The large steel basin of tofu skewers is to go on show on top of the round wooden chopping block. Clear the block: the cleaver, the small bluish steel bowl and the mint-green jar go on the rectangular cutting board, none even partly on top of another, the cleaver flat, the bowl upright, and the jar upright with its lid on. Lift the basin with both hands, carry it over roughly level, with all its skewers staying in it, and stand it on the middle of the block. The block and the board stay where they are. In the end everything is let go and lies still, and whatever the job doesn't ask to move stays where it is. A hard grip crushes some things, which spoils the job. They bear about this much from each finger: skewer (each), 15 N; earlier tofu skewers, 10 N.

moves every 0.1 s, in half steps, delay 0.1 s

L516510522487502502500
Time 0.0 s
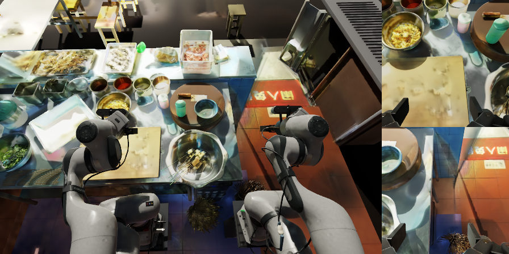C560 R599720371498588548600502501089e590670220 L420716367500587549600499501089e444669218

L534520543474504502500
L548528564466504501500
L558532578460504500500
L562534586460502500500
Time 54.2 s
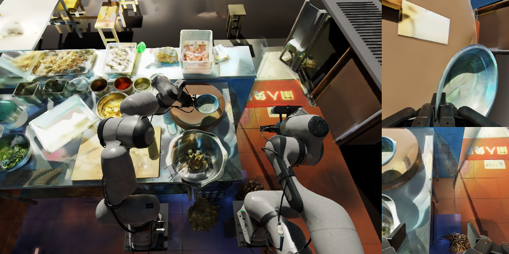C560 R599720371498588548600502501089e590670220 L510773446565575507575434508009e438669340

hold
L501504504
L501502504
L503502505
L503502505
L503502505
L503502505
L503502505
L503502503
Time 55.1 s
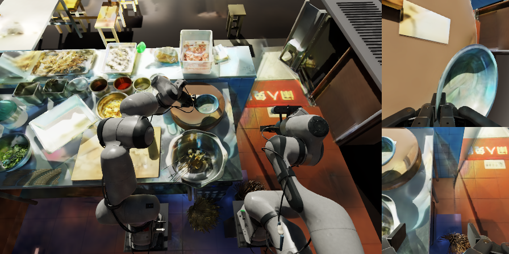C560 R599720371498588548600502501089e590670220 L509773446565576507575435508009e438668339

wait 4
L478500482500504500491
L455498464499508502491
L432494444501514503491
L419488427501518504491
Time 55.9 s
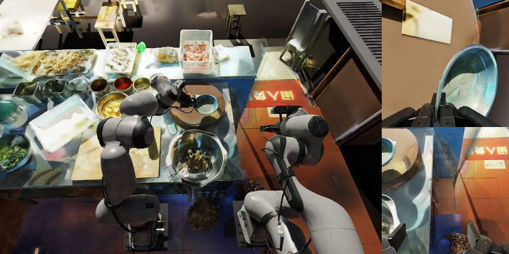C560 R599720371498588548600502501089e590670220 L507774445564576507576435508009e437668339

L414480415501520504491
L414476409499522504491
L416476405499522504491
L417478405499524504491
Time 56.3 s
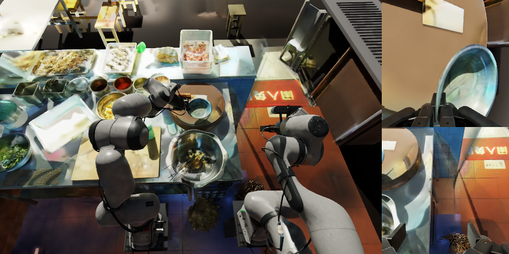C560 R599720371498588548600502501089e590670220 L496774438563578503578437502009e434663334

L417480405499524504491
L419482406499526502491
L419482408499526502491
L418482410499526502491
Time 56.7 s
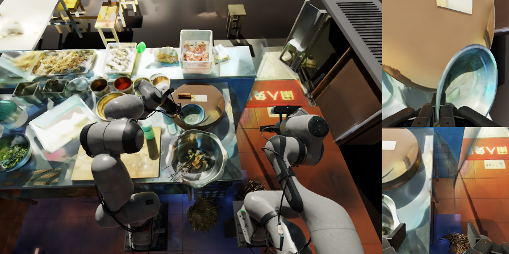C560 R599720371498588548600502501089e590670220 L484773428561579497579439495009e431658328

L419482412499526502491
L421482413500528500491
L421482413500528500491
L421484415500530500491
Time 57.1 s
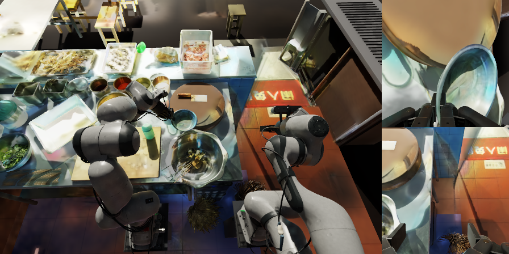C560 R599720371498588548600502501089e590670220 L471773418558581490580441486009e429655323

L422484417498530499491
L421486419499532497491
L421486421499534496491
L420488423499534496491
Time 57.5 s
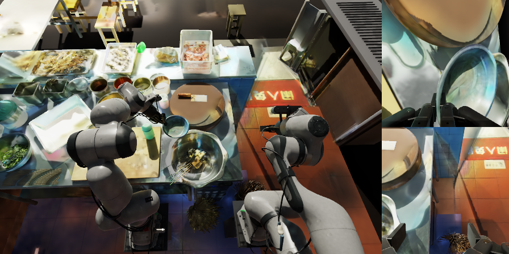C560 R599720371498588548600502501089e590670220 L459774409555582483578442476009e426653320

L419490427497536495491
L420492429496538494491
L421494432496538492491
L421498438497538491491
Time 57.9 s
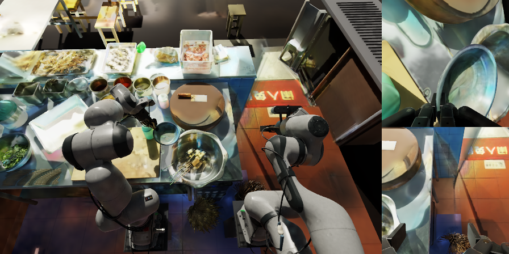C560 R599720371498588548600502501089e590670220 L446775400551582473574442465009e424653319

L419502444495538490491
L420506448496538488491
L423516453494536487491
L425524454494532485491
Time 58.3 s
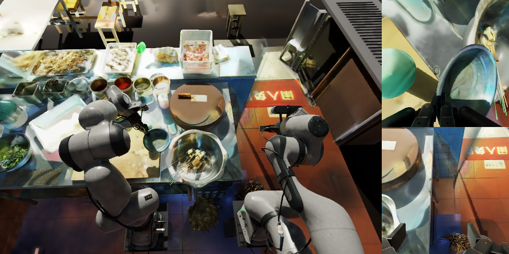C560 R599720371498588548600502501089e590670220 L433777392546581464566441454009e421654320

L426528455492530485491
L430538458494526485491
L435544462494522487491
L440550464496518488491
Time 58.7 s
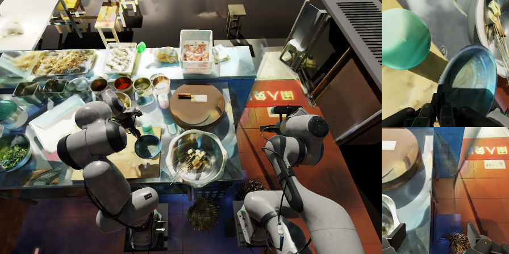C560 R599720371498588548600502501089e590670220 L421784386544579457559439447009e417657323

L447554468496516488491
L456554475497512491491
L461552483499510491491
L470542490501508492491
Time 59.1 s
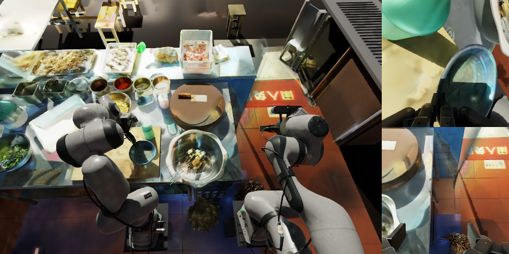C560 R599720371498588548600502501089e590670220 L413792381543577452554436446009e412661327

L481536494500506494491
L488530498500506494491
L492524499502506494491
L494520500502506494491
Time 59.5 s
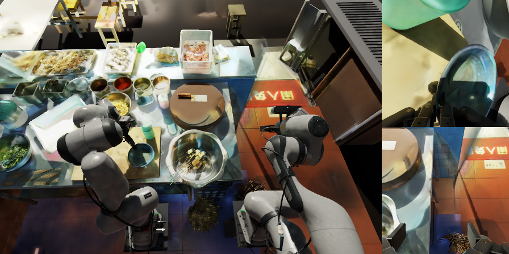C560 R599720371498588548600502501089e590670220 L410799380543576451553435445009e410664330

L496518501502504494491
L496516499502504494491
L496514499502504494491
L496512499502504494491
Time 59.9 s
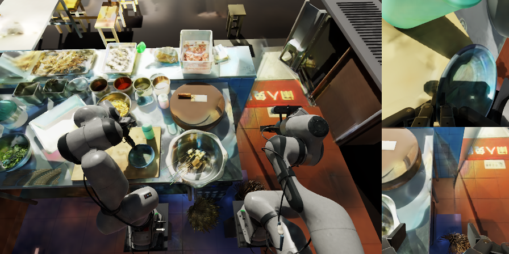C560 R599720371498588548600502501089e590670220 L410802380543576452553435445009e409666331

L496510499502504494491
L496506499502504494491
L496502499500504494491
L496500499500504494491
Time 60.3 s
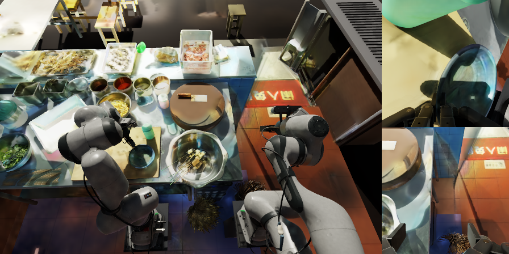C560 R599720371498588548600502501089e590670220 L410804380543576452553435445009e409667332

L496498499502504494491
L497498497502504494491
L497496497502504494491
L499496497499504496491
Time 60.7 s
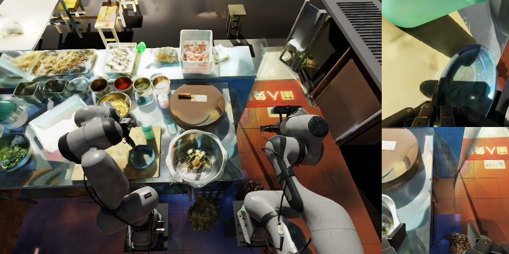C560 R599720371498588548600502501089e590670220 L410804380543576452552435444009e408667332

L499496497
L501496498
L501496496
L501496496
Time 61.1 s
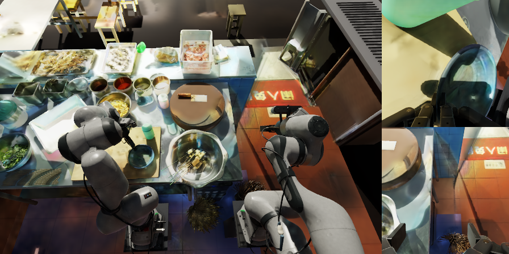C560 R599720371498588548600502501089e590670220 L409804380543576452551435443009e408667332

L501496496
hold
hold
hold
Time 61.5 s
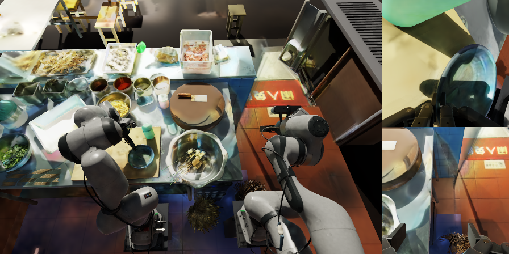C560 R599720371498588548600502501089e590670220 L409804380544575451550434444009e408668332

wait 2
L502502501
L502504501
L502504501
L502504501
L501504503
hold
L499502502502500501527
L499502502502500501527
L499502502502500501527
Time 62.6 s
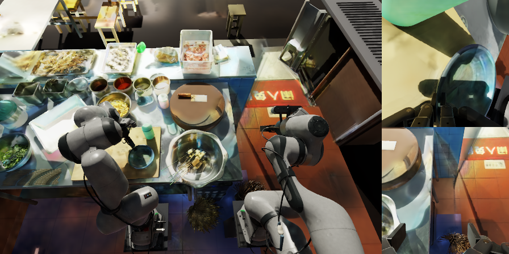C560 R599720371498588548600502501089e590670220 L409804379544575451550434444014e408668332

L499502502502500501517
L499502502502500501507
hold
hold
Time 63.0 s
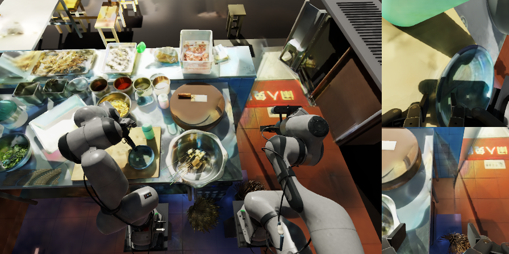C560 R599720371498588548600502501089e590670220 L409804379544575451550434444037e408668332

hold
hold
hold
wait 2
L489478513
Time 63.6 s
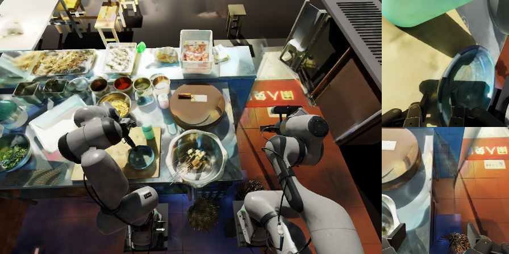C560 R599720371498588548600502501089e590670220 L409804380544576451550434444036e408668332

L477456526
L479426556
L488400576
L507390593496500499515
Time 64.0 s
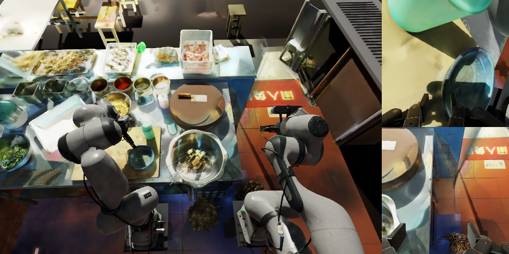C560 R599720371498588548600502501089e590670220 L407800385543577453550436442036e408668332

L528390602494498500515
L543400607496498501513
L554412612496498499500
L558434605502498494500
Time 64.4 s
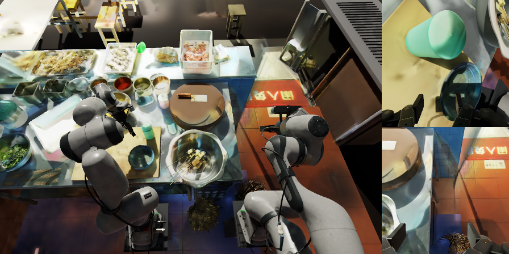C560 R599720371498588548600502501089e590670220 L410782402542578454550438439052e410668334

L559452597504498493500
L555464588507498492500
L557472584512500489500
L559476583516502489500
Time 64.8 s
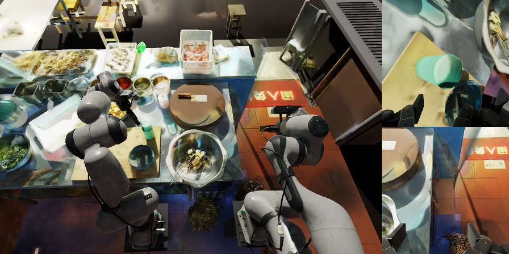C560 R599720371498588548600502501089e590670220 L416776414542581459548441435052e412671337

L561480583520502490500
L564488586527504490500
L565494589531506489500
L565498583531508489500
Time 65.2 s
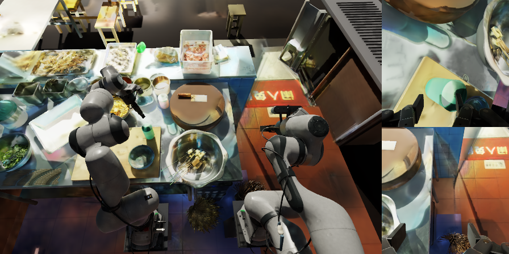C560 R599720371498588548600502501089e590670220 L425772428544584469544450426052e413672339

L566502581535510490500
L568504581537510491500
L563506571533508490500
L567510564530508491500
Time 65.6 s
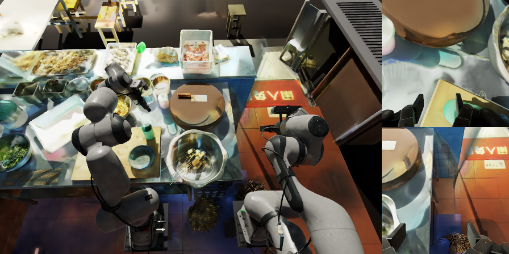C560 R599720371498588548600502501089e590670220 L433771439546587482539462416052e415672339

L568512562530508491500
L574514564532508494500
L579514562529508495500
L581514560527508494500
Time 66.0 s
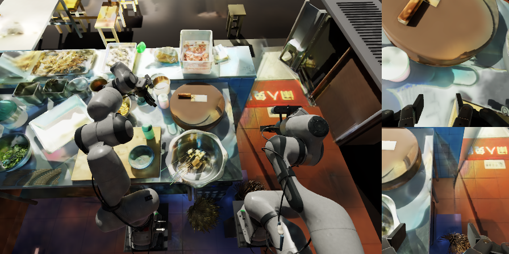C560 R599720371498588548600502501089e590670220 L442772450547588495534476409052e417673340

L584514559525506494500
L584516559523506495500
L582520557520504496500
L584520557518504496500
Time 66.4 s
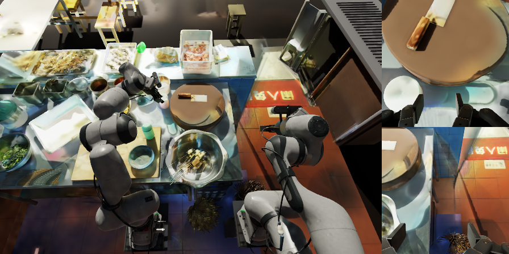C560 R599720371498588548600502501089e590670220 L453773459548588505530489405052e420674342

L586518560516504495500
L587518562516504495500
L586518564514504496500
L587520562512502496500
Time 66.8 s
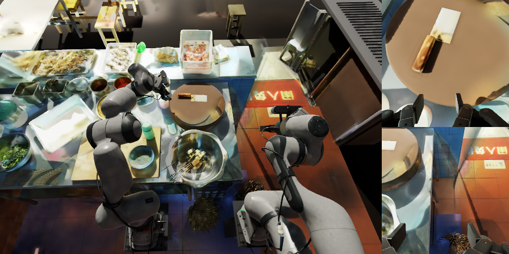C560 R599720371498588548600502501089e590670220 L465774467548587512528498404052e424677345

L582520559509502497500
L573522553509500499500
L560522547506500500500
L539520534
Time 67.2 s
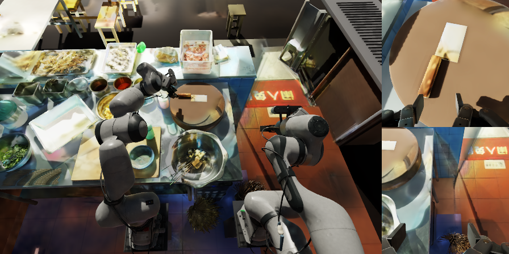C560 R599720371498588548600502501089e590670220 L477775474550585517525504403052e428683349

L532518530
L527516526
L526516523498496499500
L523516518
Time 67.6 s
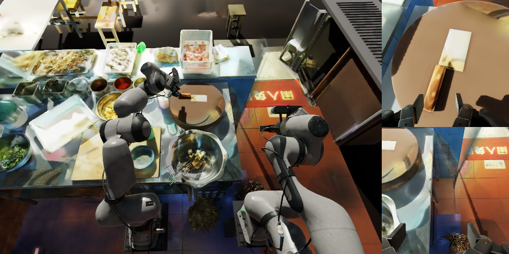C560 R599720371498588548600502501089e590670220 L482776478550584518524507403052e431686352

L523518514
L521518513497494501500
L521516513497494501500
L523516514497494501500
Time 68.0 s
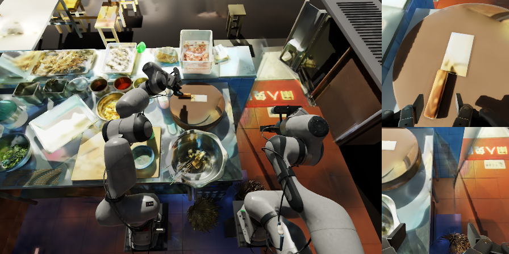C560 R599720371498588548600502501089e590670220 L484777479551584519524508403052e432689353

L521516513495496503500
L516516509495494503500
L513516506495494503500
L508516503495496503500
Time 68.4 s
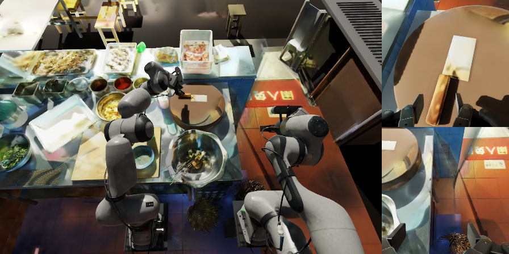C560 R599720371498588548600502501089e590670220 L487777481551584520524509403052e433690353

L504516501495496503500
L504516501495496503500
L504516501495496503500
L504514501495496503500
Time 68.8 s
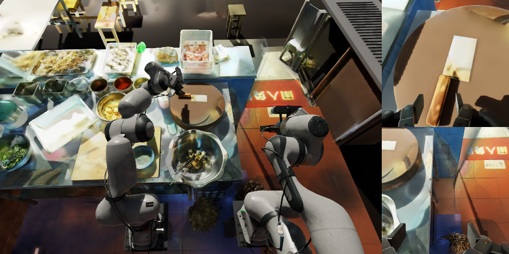C560 R599720371498588548600502501089e590670220 L487777481550584520524508403052e434691354

L504510499
L503504499
hold
L497498497
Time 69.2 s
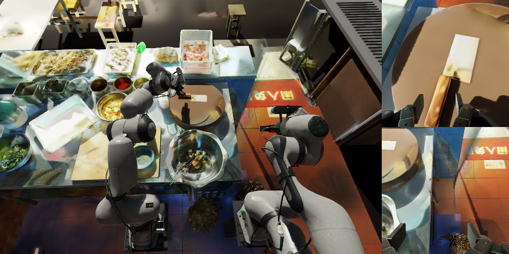C560 R599720371498588548600502501089e590670220 L488779482549585520526507404052e435692354

L497498497
L497498495
L499500496
hold
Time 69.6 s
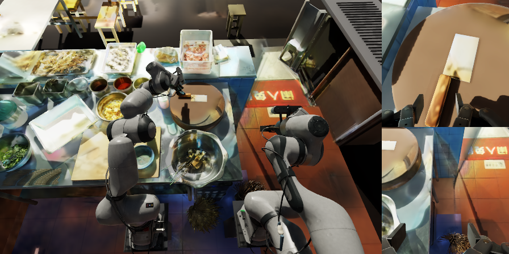C560 R599720371498588548600502501089e590670220 L487779482549585519526507404052e435692354

hold
L516524503
L530550510
L543568516501502498500
L546566521
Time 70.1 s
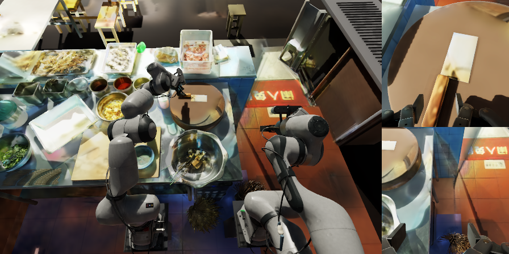C560 R599720371498588548600502501089e590670220 L489782481549585518525506403052e436694355

L538556525
L525536527
L515520526
L507508523
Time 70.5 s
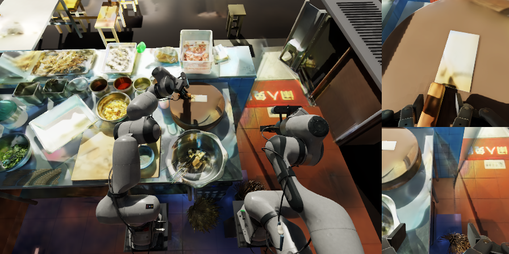C560 R599720371498588548600502501089e590670220 L495790481550585516524504403052e439701357

L502502520
L501500517
L500500513
L501502511502498501460
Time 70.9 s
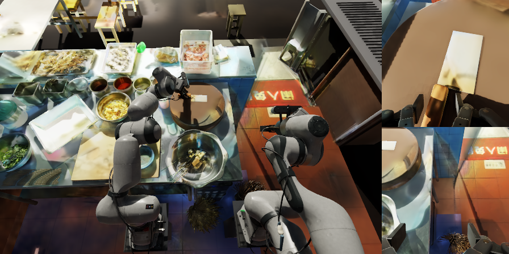C560 R599720371498588548600502501089e590670220 L495791483550585517524505403052e439703358

L501502509502498501460
L501502509502498501460
L502502507502500501462
L501502504502500501472
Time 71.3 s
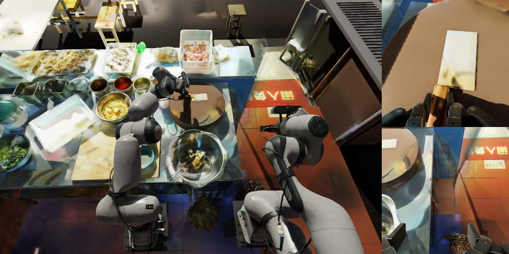C560 R599720371498588548600502501089e590670220 L495791484550585518524506403025e440704358

L499502502502500501475
L499502502500500500475
L500502500500500500475
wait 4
L500482500
L500462500
L500424500
L501388498
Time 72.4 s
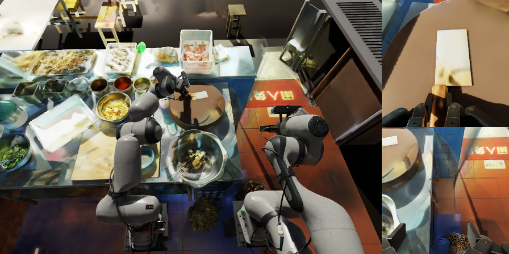C560 R599720371498588548600502501089e590670220 L495790485550585519525507403025e440704358

L501398492
L501424485
L499456483
L498478480
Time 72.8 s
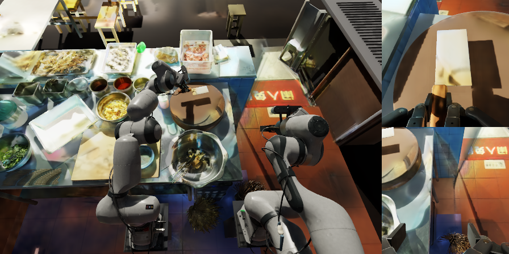C560 R599720371498588548600502501089e590670220 L495779487550584521525508404025e440700357

L498486480
L497486482
L497484484
L496484486
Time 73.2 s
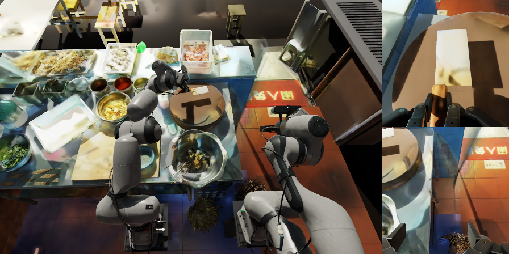C560 R599720371498588548600502501089e590670220 L496778486550584519525507403025e440700357

L497488491
L496494492
L499500496
hold
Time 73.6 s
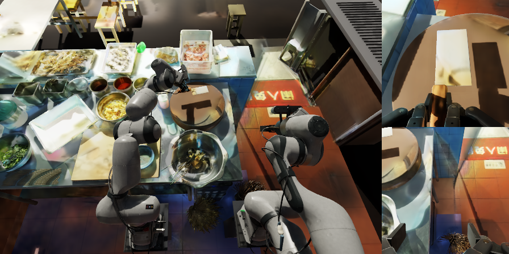C560 R599720371498588548600502501089e590670220 L495776484550585518524506403025e439698356

hold
L504500501
L503498503
L503498505
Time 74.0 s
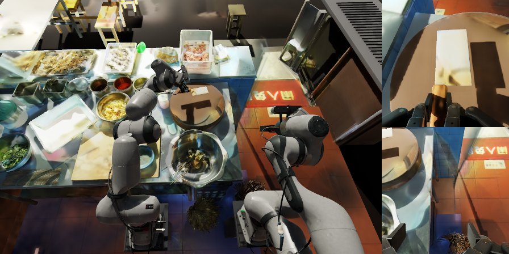C560 R599720371498588548600502501089e590670220 L495777484550585517524506403025e439697356

L503498505
L503498505
L503498505
L503498505
L474492496503496499490
L448486485502492501490
L423482472500490500490
L408482459499490502490
L406480452499490502490
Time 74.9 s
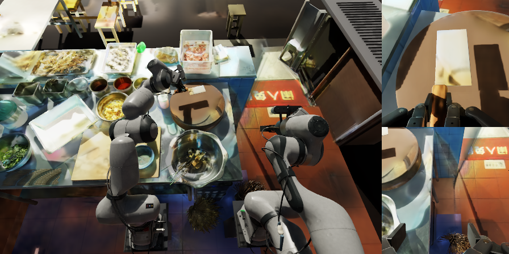C560 R599720371498588548600502501089e590670220 L488775483549585520529505405025e436693354

L410482447499490502490
L416484443499492502490
L418486441501492503490
L421488440501492503490
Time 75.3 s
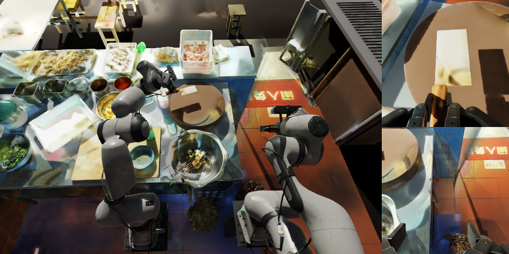C560 R599720371498588548600502501089e590670220 L473772478548585522536504407025e429683349

L421488438501492503490
L421488438501492503490
L421486438501492503490
L423486439503492503490
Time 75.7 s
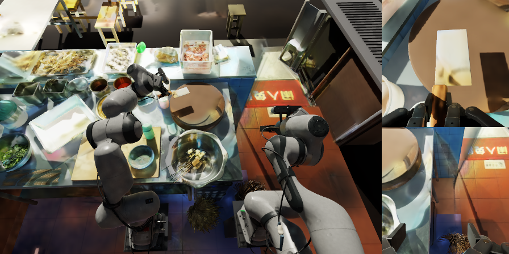C560 R599720371498588548600502501089e590670220 L460771471546586524542502409025e424674343

L425486440504492501490
L426488438504492501490
L426490438504492501490
L428490438503492503490
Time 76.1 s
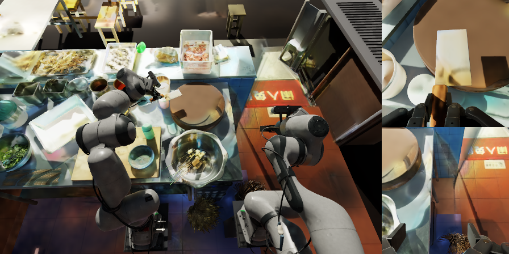C560 R599720371498588548600502501089e590670220 L447770463545586526548501412025e420667336

L430490437503492503490
L432488438503492503490
L432488438506492502490
L432490438506492502490
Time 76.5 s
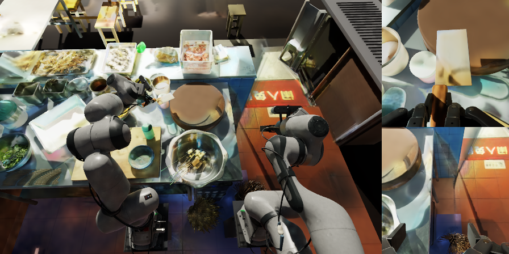C560 R599720371498588548600502501089e590670220 L434770454543586528554500416025e418661329

L433490436506492502490
L435492436503492503490
L437492437505492504490
L438492438505492504490
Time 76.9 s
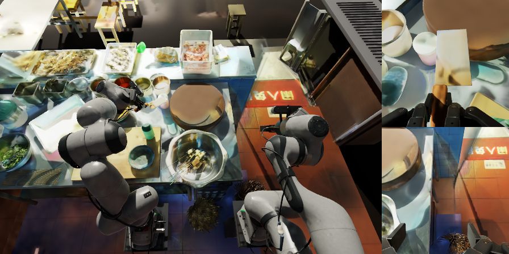C560 R599720371498588548600502501089e590670220 L423770444542586530559500419025e417656322

L437494437505492504490
L437496437505492504490
L435496436505492504490
L434498438505492504490
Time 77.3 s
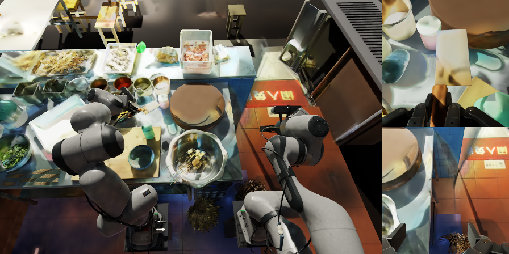C560 R599720371498588548600502501089e590670220 L412771434540586533564499423025e417653316

L434500438505494504490
L436502439505494504490
L437504441505494504490
L440508440503494503490
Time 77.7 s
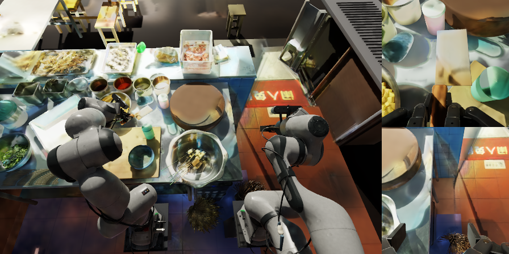C560 R599720371498588548600502501089e590670220 L402773423538586535569499428025e417650311

L441512443503494503490
L441514443505494504490
L445520444506494502490
L447526445505496504490
